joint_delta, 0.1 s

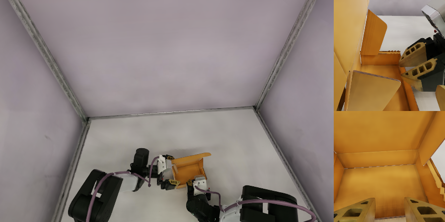R joints 65 107 27 46 55 29, 268 -60 50, 94 7 -33, 7 -100 0, 27. L joints -22 108 43 31 63 29, 296 20 100, 0 -97 -25, -100 -1 2, 87. Camera -41 63 884, 68 -2 -73, -7 -100 -3

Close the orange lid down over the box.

R503499494485497502499 L498473486473481514501
